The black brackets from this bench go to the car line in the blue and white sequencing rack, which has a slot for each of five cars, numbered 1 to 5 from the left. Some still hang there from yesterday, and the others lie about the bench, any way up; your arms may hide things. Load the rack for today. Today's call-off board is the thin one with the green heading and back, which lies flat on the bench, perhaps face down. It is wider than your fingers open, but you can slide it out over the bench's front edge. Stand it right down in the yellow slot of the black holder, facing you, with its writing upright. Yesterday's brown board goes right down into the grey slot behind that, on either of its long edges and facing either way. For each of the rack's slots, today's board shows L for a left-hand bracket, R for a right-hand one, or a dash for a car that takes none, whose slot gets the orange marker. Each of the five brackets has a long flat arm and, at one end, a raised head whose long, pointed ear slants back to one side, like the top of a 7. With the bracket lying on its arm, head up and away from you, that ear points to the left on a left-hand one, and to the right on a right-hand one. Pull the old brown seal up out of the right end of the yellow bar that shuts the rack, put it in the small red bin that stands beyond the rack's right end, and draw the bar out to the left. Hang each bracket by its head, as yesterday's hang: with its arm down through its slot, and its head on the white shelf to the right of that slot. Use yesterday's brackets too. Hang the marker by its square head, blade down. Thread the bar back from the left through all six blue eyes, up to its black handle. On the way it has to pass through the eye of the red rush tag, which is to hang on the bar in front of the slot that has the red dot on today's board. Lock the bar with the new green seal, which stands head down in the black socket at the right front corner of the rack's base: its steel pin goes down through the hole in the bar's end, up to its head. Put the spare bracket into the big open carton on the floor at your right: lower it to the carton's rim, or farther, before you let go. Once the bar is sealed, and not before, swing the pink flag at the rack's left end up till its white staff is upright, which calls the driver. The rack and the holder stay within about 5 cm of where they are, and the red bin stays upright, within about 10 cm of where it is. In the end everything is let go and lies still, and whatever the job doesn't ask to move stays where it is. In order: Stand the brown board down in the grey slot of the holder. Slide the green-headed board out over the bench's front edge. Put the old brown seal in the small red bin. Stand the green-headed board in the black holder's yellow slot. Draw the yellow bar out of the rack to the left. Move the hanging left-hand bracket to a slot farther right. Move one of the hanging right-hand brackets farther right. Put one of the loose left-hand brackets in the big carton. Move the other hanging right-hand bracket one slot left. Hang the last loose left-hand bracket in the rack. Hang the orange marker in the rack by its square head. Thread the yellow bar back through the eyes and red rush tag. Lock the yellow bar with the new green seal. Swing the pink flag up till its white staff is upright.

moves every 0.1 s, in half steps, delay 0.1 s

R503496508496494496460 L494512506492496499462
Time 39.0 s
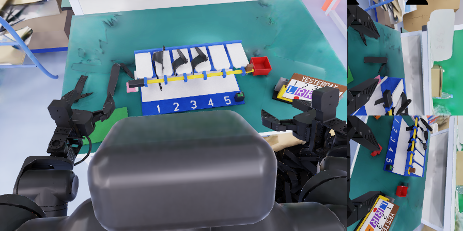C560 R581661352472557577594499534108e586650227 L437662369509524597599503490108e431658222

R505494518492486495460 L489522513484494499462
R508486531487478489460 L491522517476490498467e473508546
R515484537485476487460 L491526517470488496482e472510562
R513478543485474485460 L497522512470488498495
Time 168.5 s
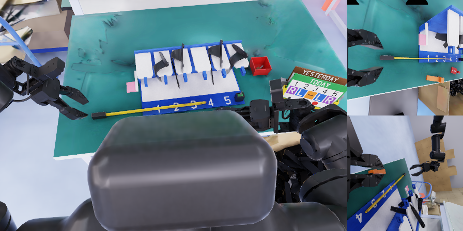C560 R528667340407535510518519597015e615636249 L425680358549587507515500401052e377606274

R492542499510494503500
R492544501514492503500e487512511
R492548497512492503500e487512513
R496540496510492501500
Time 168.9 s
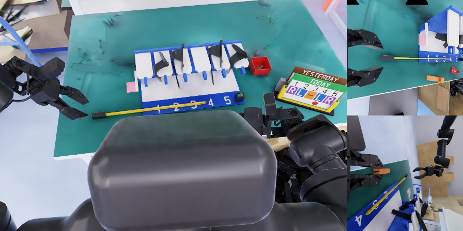C560 R527676339406533508512510599015e611640250 L425680358549587507515500401052e377606274

R496530498508494501500
R496522500506496502500
R496518500504496500500
R496514500504496500500
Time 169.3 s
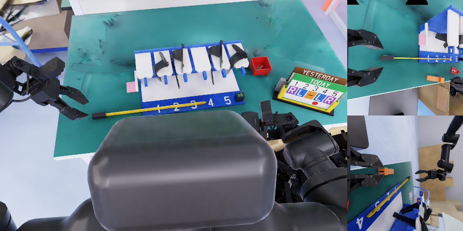C560 R526683339405532506508504600015e609642251 L425680358549587507515500401052e377606274

R496512500
R498512500504498502500
R498510500
R498512500504498502500
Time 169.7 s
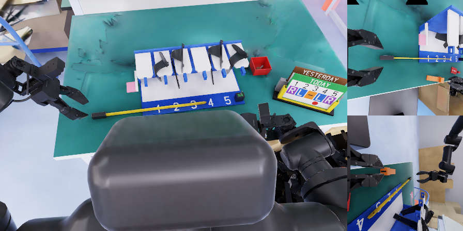C560 R526685339405531506506502600015e607643252 L425680358549587507515500401052e377606274

R498508498
R498504498
hold
hold
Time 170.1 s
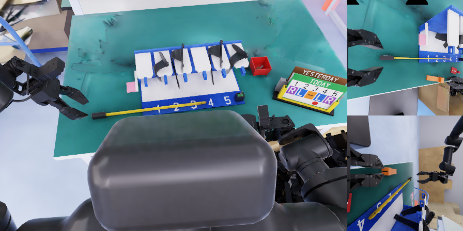C560 R526687339405531505506500600015e606644253 L425680358549587507515500401052e377606274

hold
R480504501502498500533
R462510503500498500533
R472506502500500500524
R476506502500500500509
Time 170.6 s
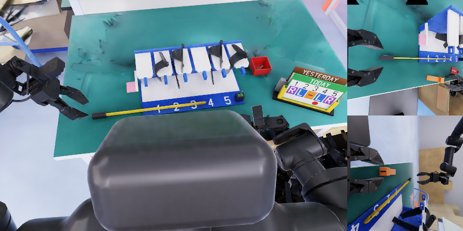C560 R522688339405531505505500600042e604646254 L425680358549587507515500401052e377606274

R474508502
R472508502
R480506503
R484506501
